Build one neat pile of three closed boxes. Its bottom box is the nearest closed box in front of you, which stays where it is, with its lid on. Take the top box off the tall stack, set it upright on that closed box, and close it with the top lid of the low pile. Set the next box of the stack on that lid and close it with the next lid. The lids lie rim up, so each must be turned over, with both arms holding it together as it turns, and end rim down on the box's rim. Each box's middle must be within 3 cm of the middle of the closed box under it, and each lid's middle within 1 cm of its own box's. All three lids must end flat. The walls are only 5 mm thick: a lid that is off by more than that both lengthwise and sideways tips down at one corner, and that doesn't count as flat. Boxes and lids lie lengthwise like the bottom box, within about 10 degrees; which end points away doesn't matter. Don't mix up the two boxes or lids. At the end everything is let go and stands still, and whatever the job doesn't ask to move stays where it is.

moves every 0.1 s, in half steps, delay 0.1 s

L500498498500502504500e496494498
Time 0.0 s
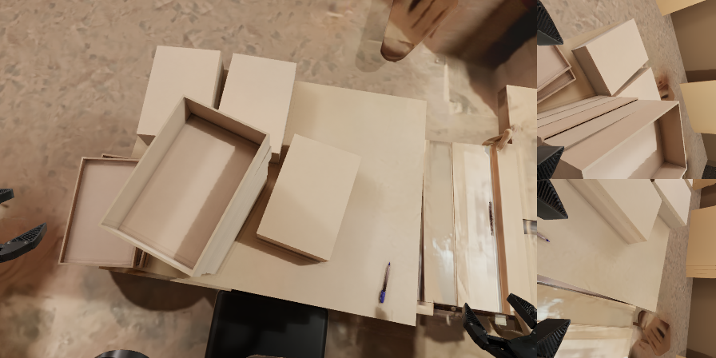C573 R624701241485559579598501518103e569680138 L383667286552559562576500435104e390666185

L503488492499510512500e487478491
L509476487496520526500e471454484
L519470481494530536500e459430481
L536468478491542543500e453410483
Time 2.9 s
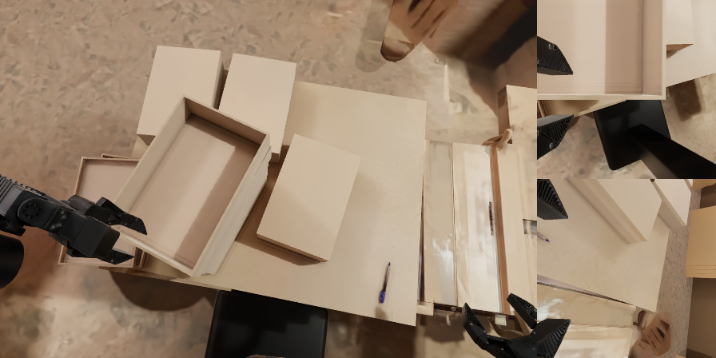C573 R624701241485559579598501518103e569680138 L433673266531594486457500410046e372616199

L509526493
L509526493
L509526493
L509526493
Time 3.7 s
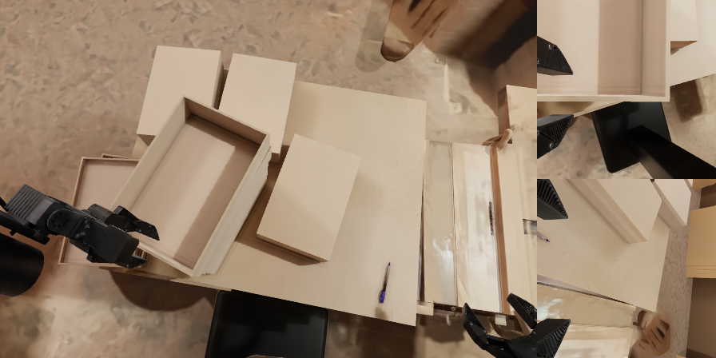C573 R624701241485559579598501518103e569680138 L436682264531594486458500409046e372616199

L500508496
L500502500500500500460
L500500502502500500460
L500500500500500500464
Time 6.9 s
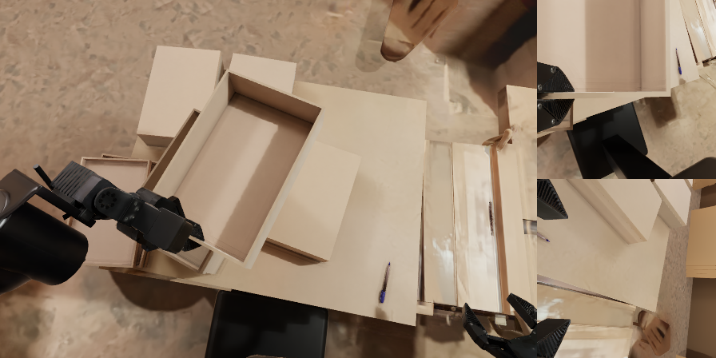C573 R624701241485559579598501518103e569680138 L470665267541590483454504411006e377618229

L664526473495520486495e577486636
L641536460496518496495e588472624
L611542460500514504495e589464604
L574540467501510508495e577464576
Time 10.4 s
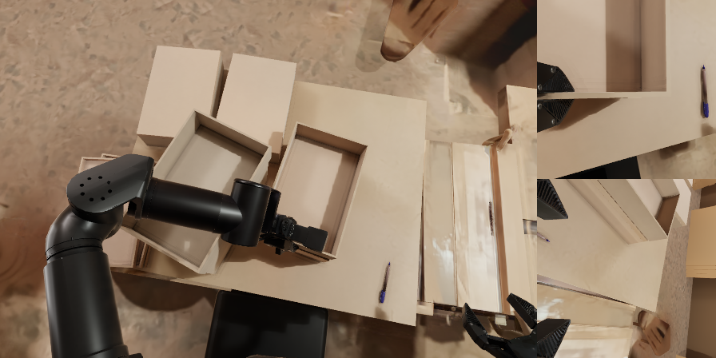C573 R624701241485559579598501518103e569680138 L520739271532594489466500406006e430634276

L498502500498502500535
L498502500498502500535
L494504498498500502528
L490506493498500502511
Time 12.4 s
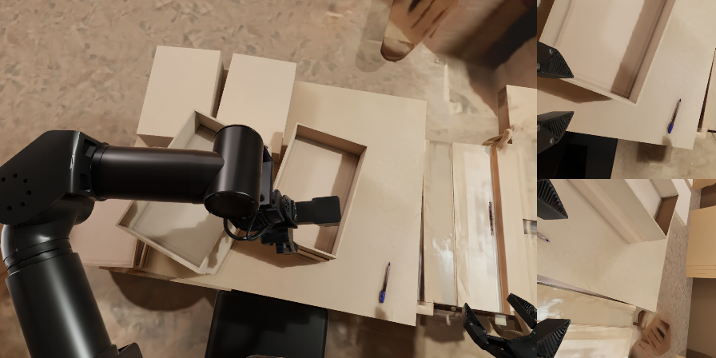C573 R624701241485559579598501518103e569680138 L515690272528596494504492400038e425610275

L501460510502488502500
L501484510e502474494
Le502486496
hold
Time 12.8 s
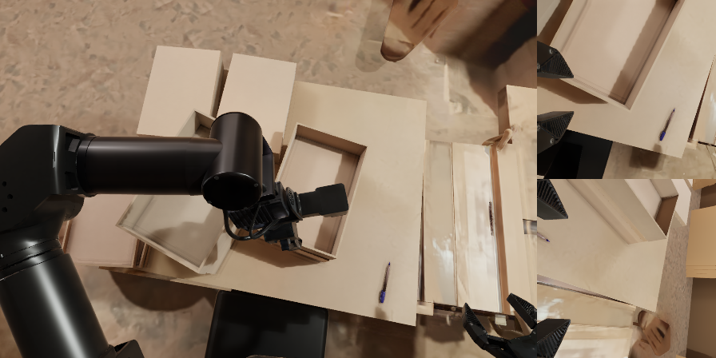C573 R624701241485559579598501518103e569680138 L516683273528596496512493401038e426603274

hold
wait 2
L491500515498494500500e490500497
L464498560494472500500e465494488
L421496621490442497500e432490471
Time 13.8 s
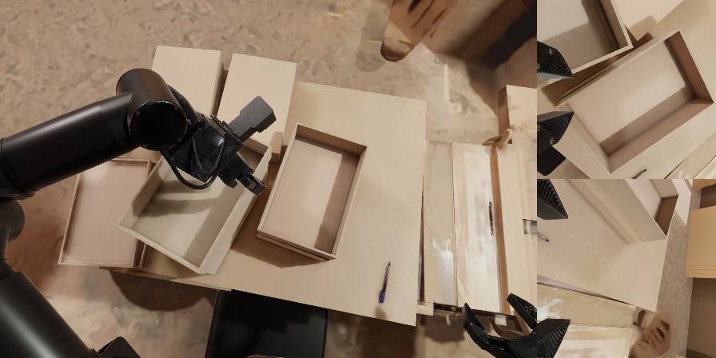C573 R624701241485559579598501518103e569680138 L488682307535594504566479428038e406601264

L219498649488386465500e389536400
L222512603490396465500e408546405
L253526561492410467500e430550415
L308532527496432474500e451546432
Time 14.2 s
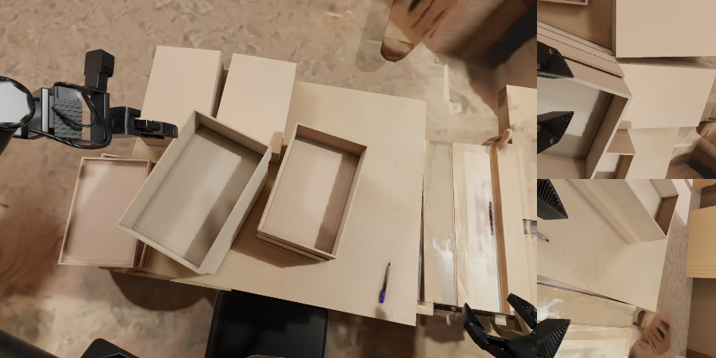C573 R624701241485559579598501518103e569680138 L436683334544586527590456493038e387607247

L381524510497460484500e471532458
L452508503501484492500e489514483
L492500501
hold
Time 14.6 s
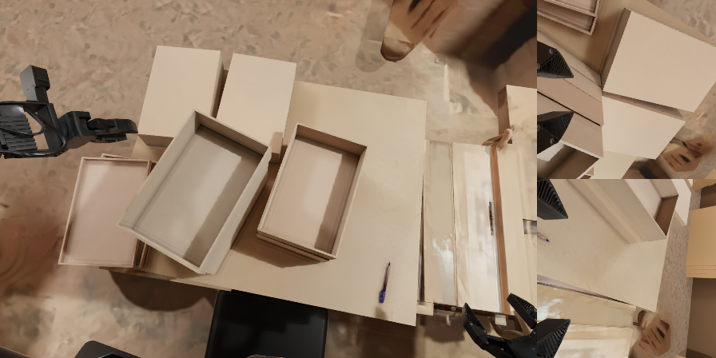C573 R624701241485559579598501518103e569680138 L415687336544582537584448515038e381613239

hold
hold
L495536492493500508500e505498508
L480628467482504527500e516498529
L460732419467514548500e532500556
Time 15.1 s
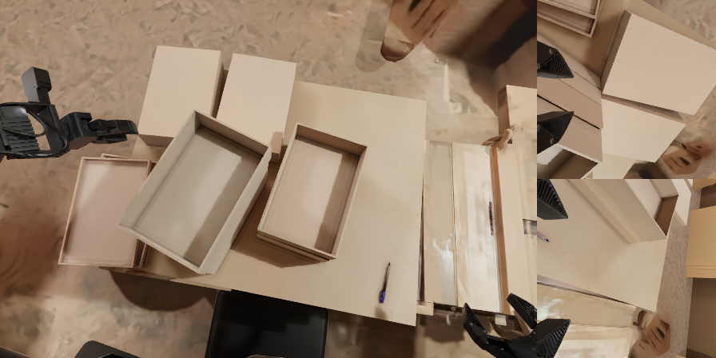C573 R624701241485559579598501518103e569680138 L414692336541584535586451517038e382613240

L439786361456526559500e547512573
L457684393469520538500e533512548
L452660376472524534500e533518544
L439656373475530538500e539524549
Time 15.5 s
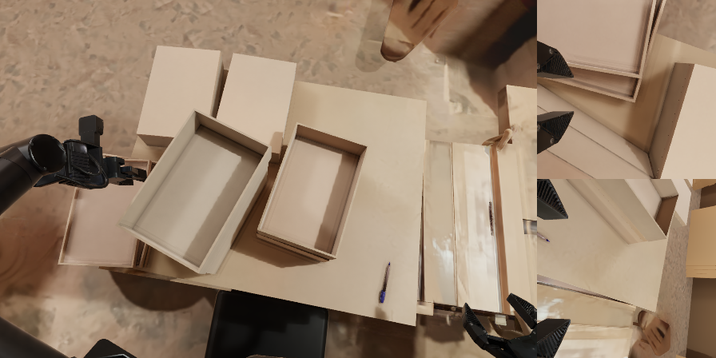C573 R624701241485559579598501518103e569680138 L404734317515598513598484511038e388614250

L449634364472528530500e533526540
L477558432485512511500e517514519
L495514484
hold
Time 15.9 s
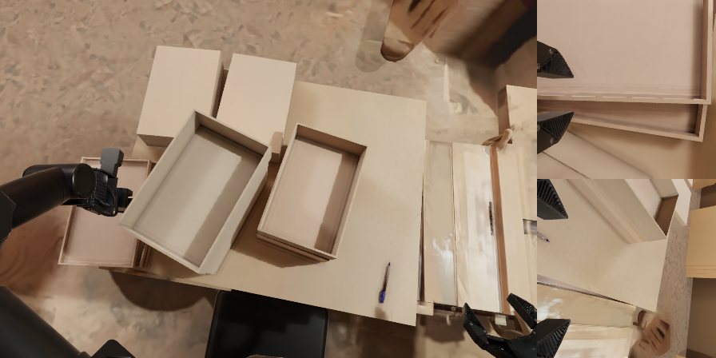C573 R624701241485559579598501518103e569680138 L397753300501600500600499498038e393617256

hold
hold
L500504500500502502489
L500506498500502502489
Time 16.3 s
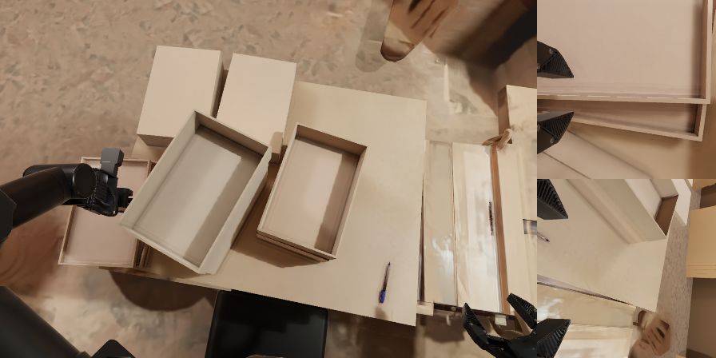C573 R624701241485559579598501518103e569680138 L397753300500600500600500498038e393617256

L500506496500502500491
L502506496
L502506496
L502506496
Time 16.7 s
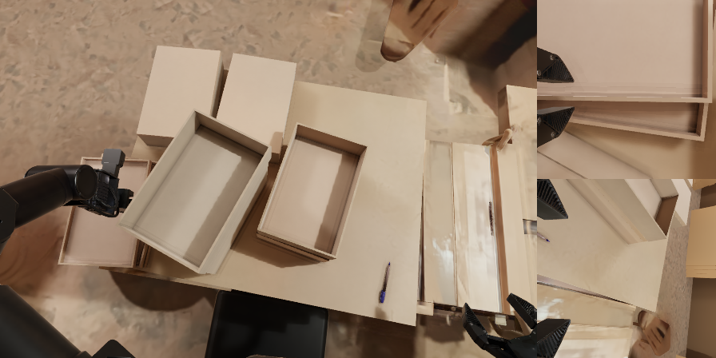C573 R624701241485559579598501518103e569680138 L397754299500600500600500497028e393618257

L504506498
L504506498
L504506498
L504506498
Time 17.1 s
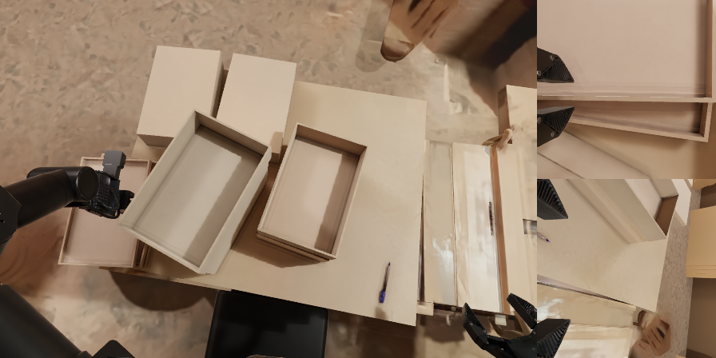C573 R624701241485559579598501518103e569680138 L397755299500600500600500497028e393619257

L504508498
L504506498
L502506500500502502500
L502506502
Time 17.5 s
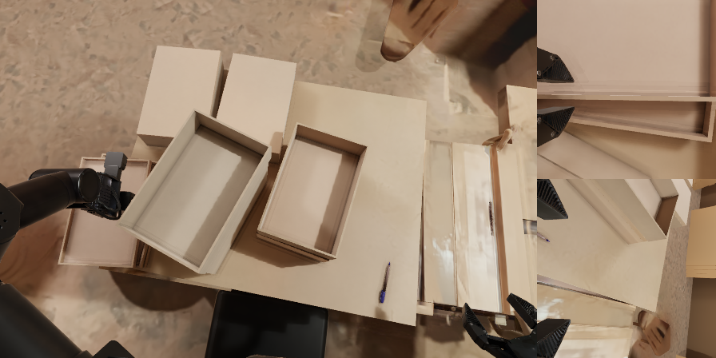C573 R624701241485559579598501518103e569680138 L397757298500600500600500497028e394619257

L502506500
L500506500
L500506502
L500506502
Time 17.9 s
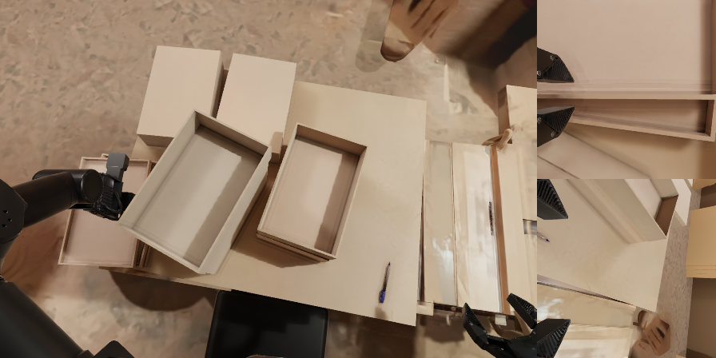C573 R624701241485559579598501518103e569680138 L397758298499600500600501497028e394620258

L502506502
L502506502
L502506502
L500506502
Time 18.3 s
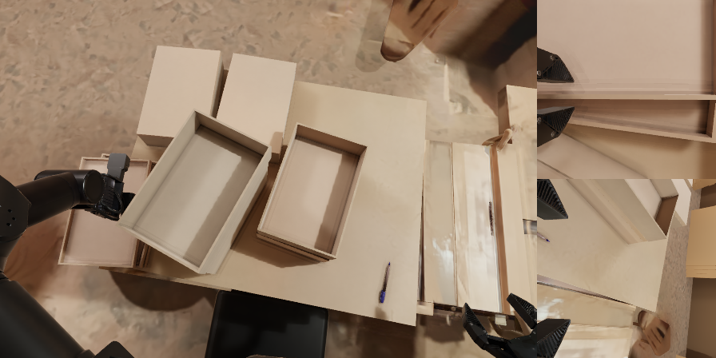C573 R624701241485559579598501518103e569680138 L397759298499600500600501496028e395621258

L500508502
L502504502
L502504502
L502506502
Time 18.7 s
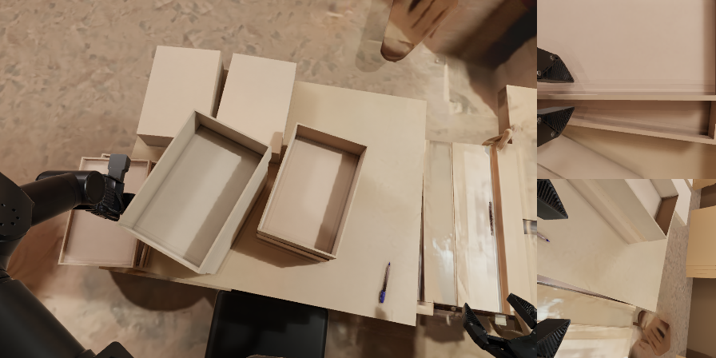C573 R624701241485559579598501518103e569680138 L397760298499600500600501497028e395622259

L502508502
L500508502
L500506502
L500506502
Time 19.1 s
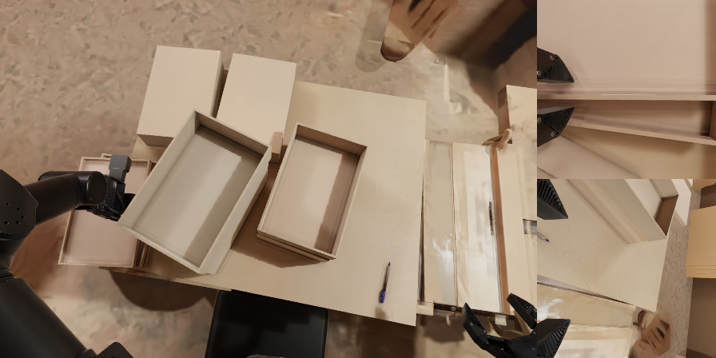C573 R624701241485559579598501518103e569680138 L397762298499600500600501496028e396623259

L502506502
L502506502
L502508502
L502508502
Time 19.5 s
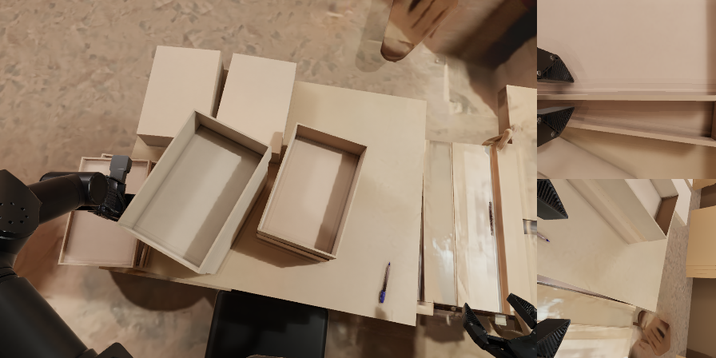C573 R624701241485559579598501518103e569680138 L397763298499600500600501497028e396623260

L500500500
hold
L500498500
L500496500
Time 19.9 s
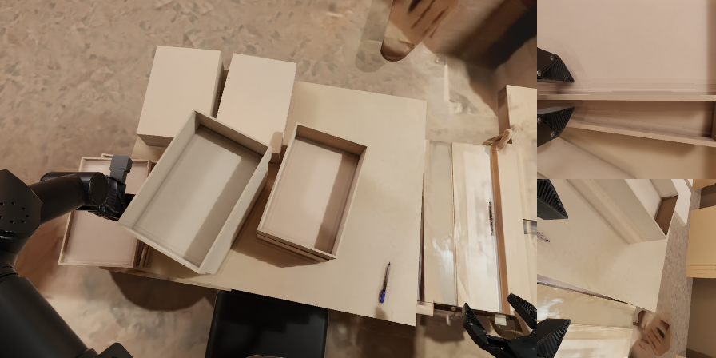C573 R624701241485559579598501518103e569680138 L397763298499600500600501497028e396623260

hold
hold
hold
L498498498498500502472
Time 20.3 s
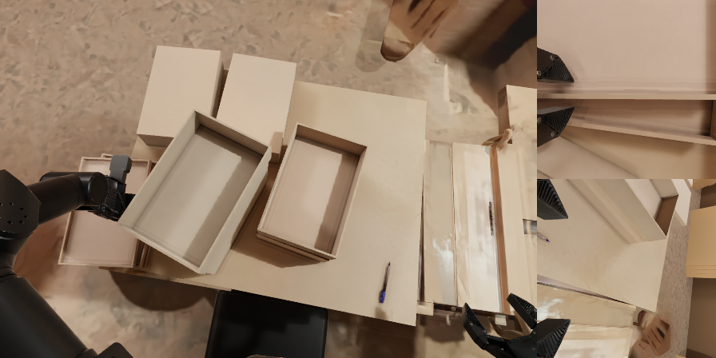C573 R624701241485559579598501518103e569680138 L398763298499600500600501497028e396623260

L498498498498500500472
L500498502500500500481
L498500504500500500495
L500500502500500500495
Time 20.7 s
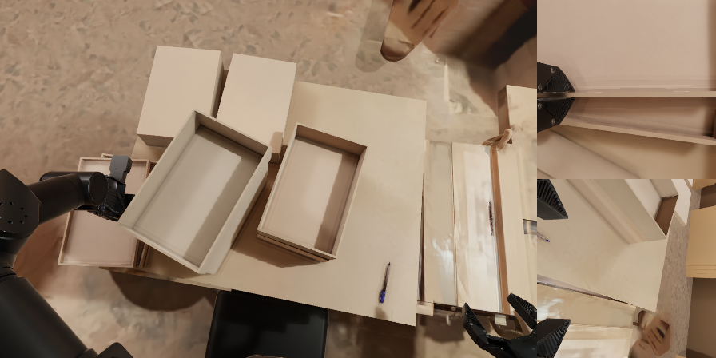C573 R624701241485559579598501518103e569680138 L397762298499600499600501496006e396623260

L500500502500500500495
L502474502
L502448504500498498495
L495416514
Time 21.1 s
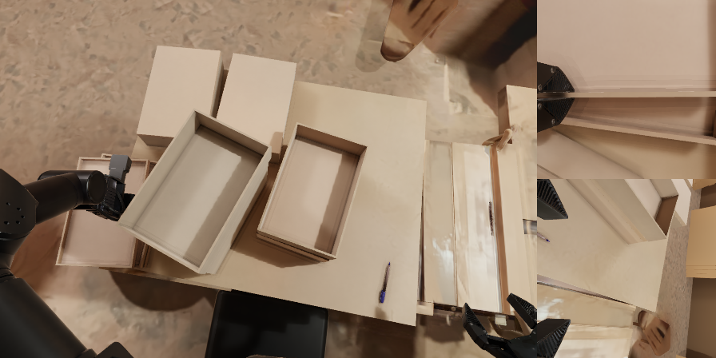C573 R624701241485559579598501518103e569680138 L397758297499600498600500497006e394620258

L487396517
L488386523504504500495
L492382524506508498495
L500380522506514498495
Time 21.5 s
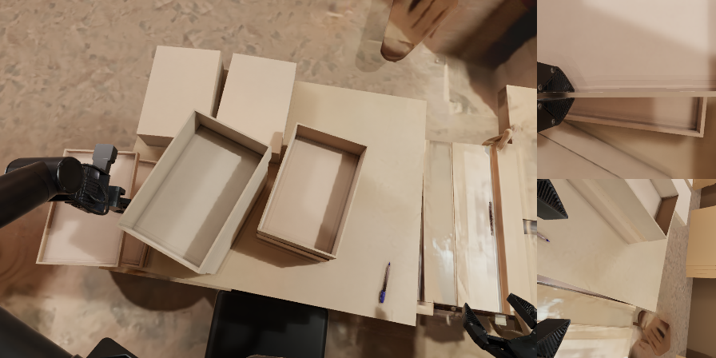C573 R624701241485559579598501518103e569680138 L395741298499600497600501495006e390611251

L503380518504518498495
L507380519504522498495
L505380516504522498495
L505380514504522498495
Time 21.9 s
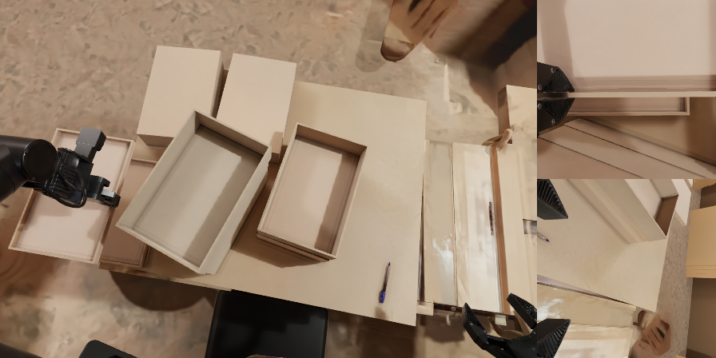C573 R624701241485559579598501518103e569680138 L394719298499600498598500481006e386600244

L503378514504522498495
L505380512504522498495
L507380513504522500495
L529388514504522500495
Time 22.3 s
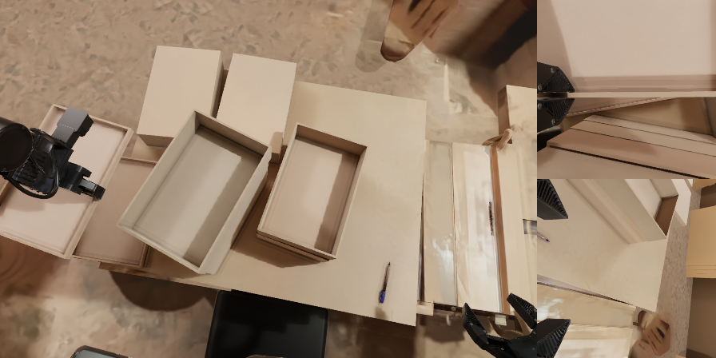C573 R624701241485559579598501518103e569680138 L395693299500600498593499465006e388589238

L551394518504524500495
L569410519502524500495e552426504
L577420517502522502495e564426508
L563438512502518504495
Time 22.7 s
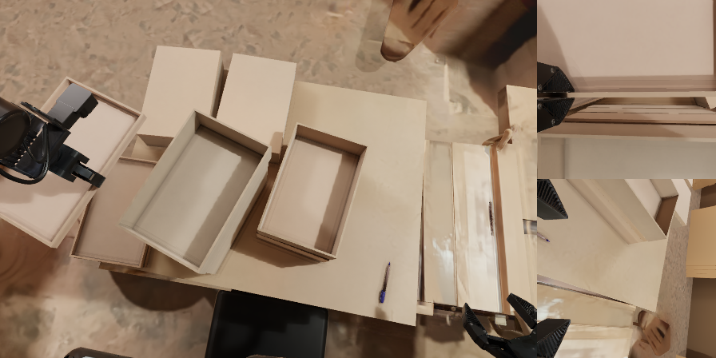C573 R624701241485559579598501518103e569680138 L408675302501600499587499451006e394578237

L553452510500516502495
L528474504500508502495
L510490503e516484501
Le508490499
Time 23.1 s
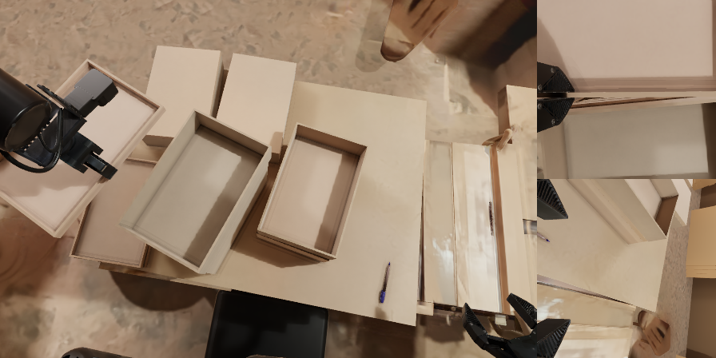C573 R624701241485559579598501518103e569680138 L415669303500600500584500445006e400572238

hold
hold
hold
R496498506502498500500e500502502
R486492525508496503500e504504506
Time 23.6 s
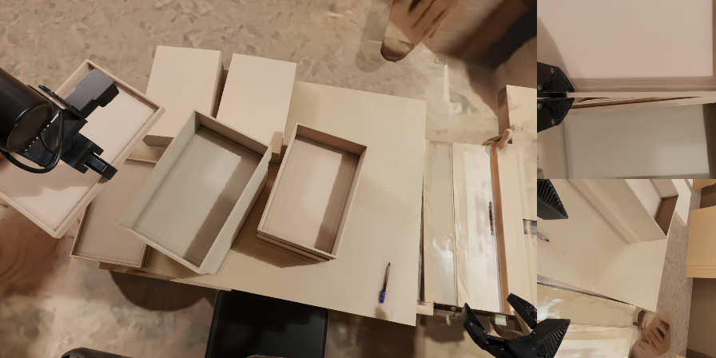C573 R624701241485559579598500518103e569680139 L415669303499600500584500445006e401571238

R468482554516492505500e507508513
R452472579522488506500e511512521
R433458600528484508500e512516527
R416442614535482512500e516520533
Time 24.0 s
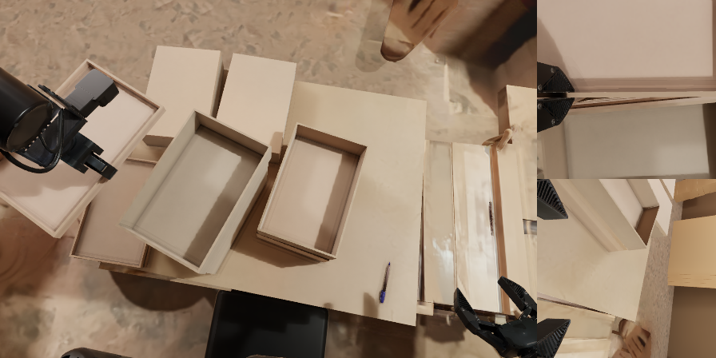C573 R617697253479549585597501524103e570681141 L415669303499600500583500445006e401571238

R399424621541482515500e515520539
R387406620543480521500e517522543
R374388616546478527500e521522550
R370372605546480531500e522522554
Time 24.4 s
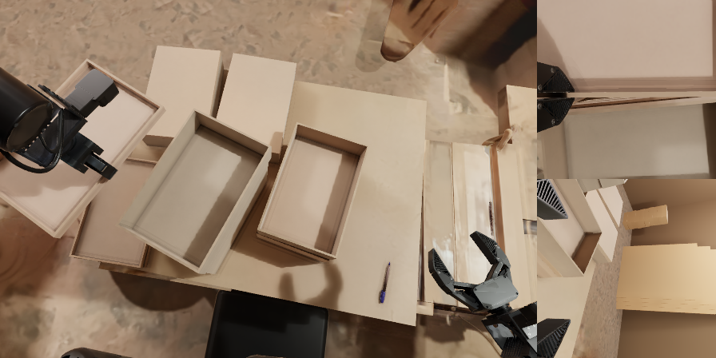C573 R597679277463518591593505536103e573685149 L415669303499600500583500445006e401571238

R368364589543480539500e520520556
R371356573539480545500e522518558
R378360558532480552500e522516560
R387368544524480556500e522514562
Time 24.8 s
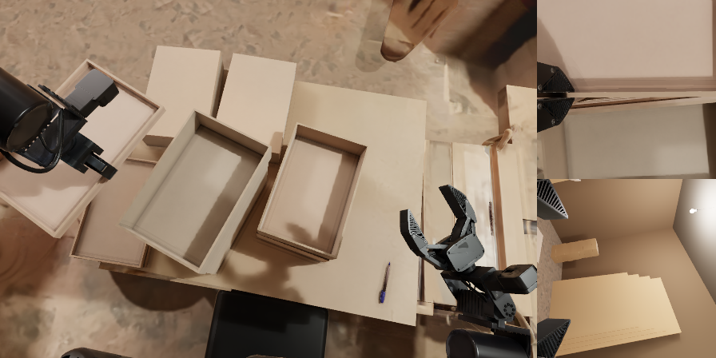C573 R572651294454478586584519550103e577689159 L415669303499600500583500445006e401571238

R397384537514478559500e522510562
R404402531504476558500e522508562
R408428532492476558500e520504560
R410454532482474555500e520502558
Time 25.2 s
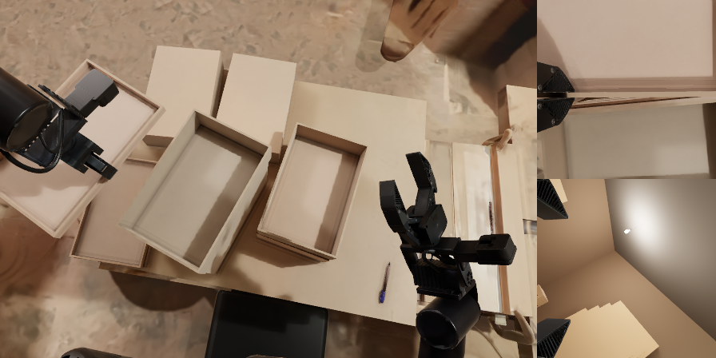C573 R553629301458453578562548562103e581691171 L415669303499600500583500445006e401571238

R405484534472470550500e520500556
R401510533465470544500e518498551
R396534531459470537500e519496547
R392554525454470531500e517494543
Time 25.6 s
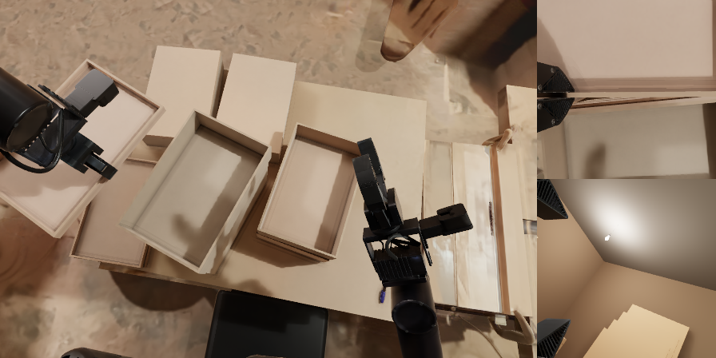C573 R536627308461456581527578556103e585691181 L415669303499600500583500445006e401571238

R389570514452470523500e517492539
R392578503453472515500e516492535
R398586495453474509500e514492531
R409584486458476505500e512492527
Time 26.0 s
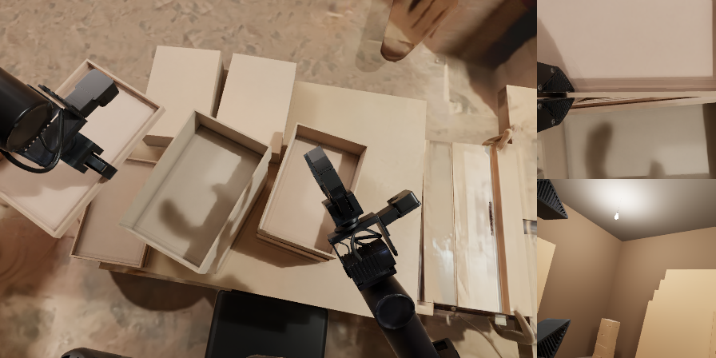C573 R515642311450478584504596528103e588690188 L415669303499600500583500445006e401571238

R423576481464478503500e511492521
R439564480470482500500e509494517
R457550483478488498500e507496513
R475528490488494499500e505496508
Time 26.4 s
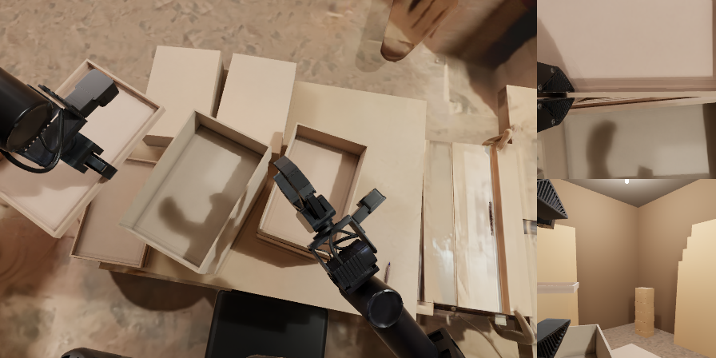C573 R500657307438498579500600502103e590688192 L415669303499600500583500445006e401571238

R490514495e504498504
R498504500
hold
hold
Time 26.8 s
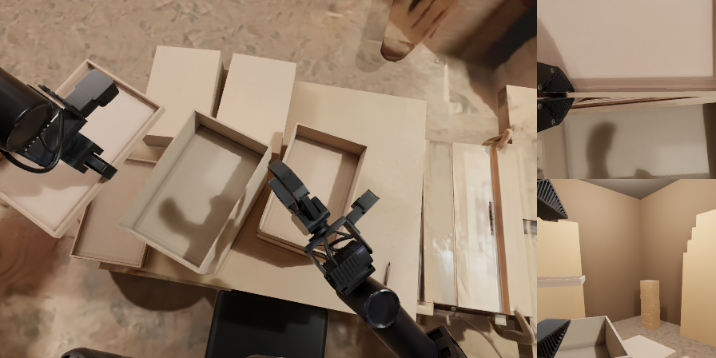C573 R499659307438500578500600500103e590688193 L415669303499600500583500445006e402571238

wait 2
L510496507500506500495e506498504
L540484527502518502495e523492518
L587470550506536502495e546486533
L634464561508552503495e565482547
L675468552504562504495e582486556
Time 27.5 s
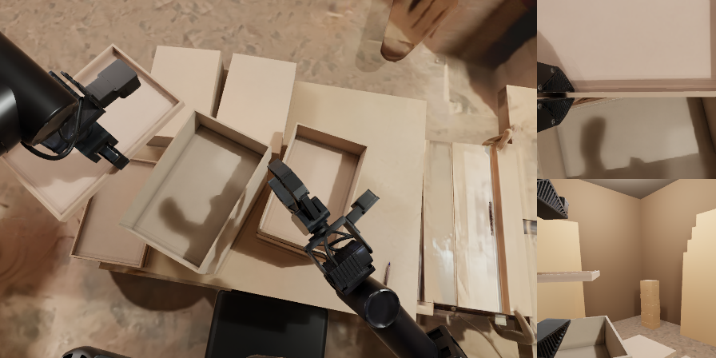C573 R499659307438500578500600500103e590688193 L429663312498600504569504428006e410569244

L702480530500568502495e592494563
L712492507496570500495e590504560
L696502481492564499495e582510554
L661508469490552497495e567514543
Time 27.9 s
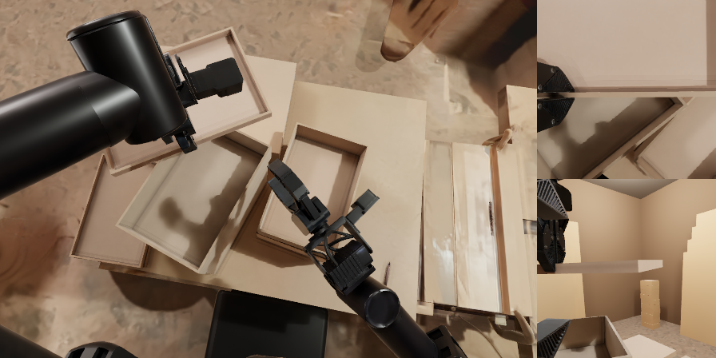C573 R499659307438500578500600500103e590688193 L464660315498600503534504406006e423568252

L600508475492532497495e542512527
L541504491498512498495e517506511
L510502501
hold
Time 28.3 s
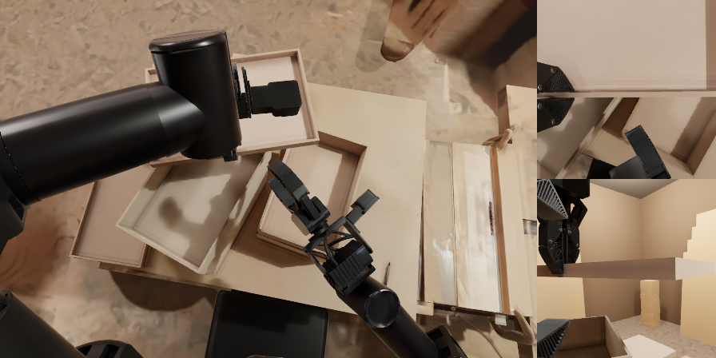C573 R499659307438500578500600500103e590688193 L481661311500600500515500401006e431570257

hold
hold
R497502508502500500460
R495502516502502500460
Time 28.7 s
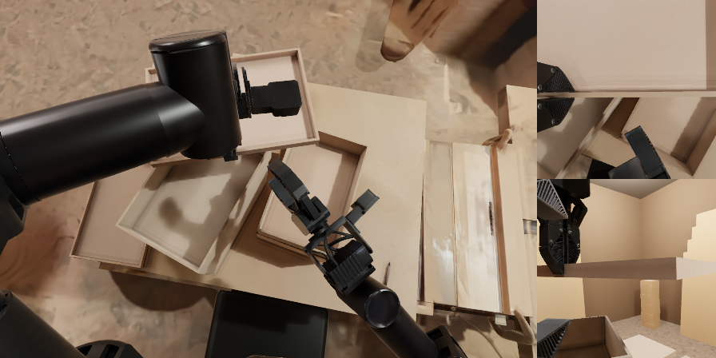C573 R499659307438500578500600500101e590688193 L481661311500600500515500401006e431570257

R493500518500502500460
R491496515500500500460
R491496515502500500473
R491498513502500500483
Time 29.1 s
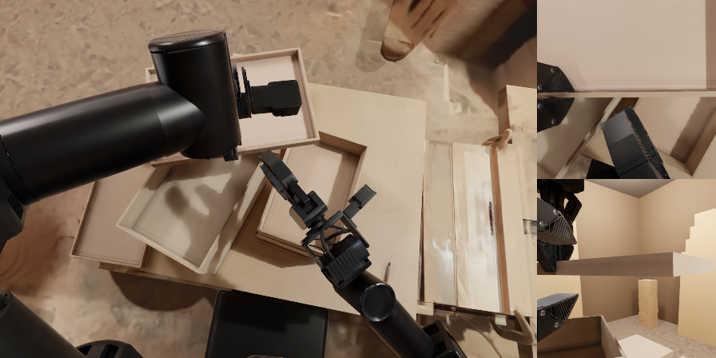C573 R498660310438500579501600500052e588688196 L481661311500600500515500401006e431570257

R491496509502500500493
R491496509
R491496507
R491496507
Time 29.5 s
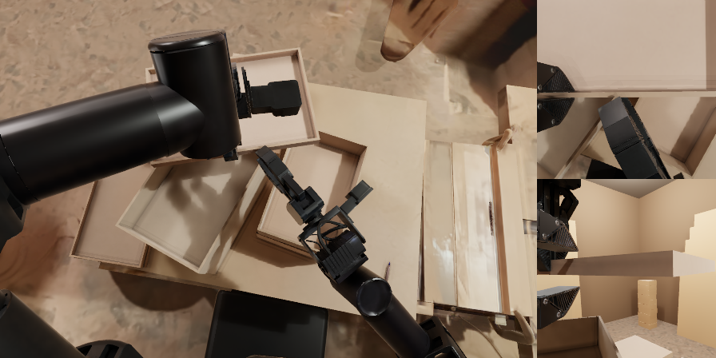C573 R496660312439500579501600500040e587689198 L482661311500600500515500401006e431570257

R492494505
R492496505
R492496505
R494496504
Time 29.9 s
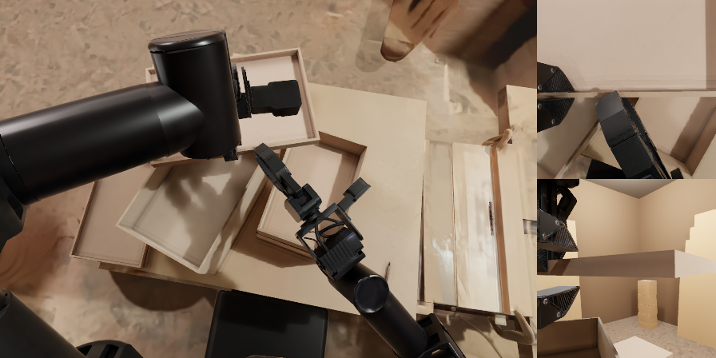C573 R495660314439500579501600500040e586689199 L482661311500600500515500401006e431570257

R494496504
R494498506
R492496505
R492496505
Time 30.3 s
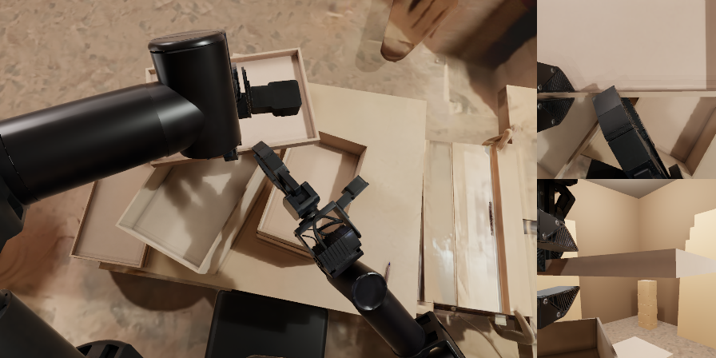C573 R495660315439500579501600500040e585689200 L482661311500600500515500401006e431570257

R492496505
R492498505
R492496505
R494496504500500500460
